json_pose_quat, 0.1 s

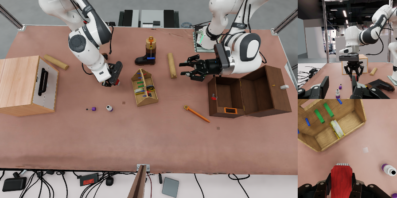R 468 -190 195, -4 16 -99, 95 -31 -8, 39. L 494 187 389, 8 -100 -3, -100 -8 -4, 46. Camera 836 32 936, -32 -1 -95, -2 100 0
{"right": {"position": [0.468, -0.190, 0.195], "rotation": [0.074, -0.810, -0.581, -0.030], "gripper": 0.039}, "left": {"position": [0.494, 0.187, 0.389], "rotation": [0.463, 0.518, -0.494, 0.522], "gripper": 0.046}}

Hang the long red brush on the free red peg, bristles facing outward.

{"right": {"position": [0.475, -0.157, 0.224], "rotation": [0.127, -0.870, -0.476, -0.032], "gripper": 0.000}, "left": {"position": [0.497, 0.189, 0.399], "rotation": [0.463, 0.510, -0.482, 0.542]}}
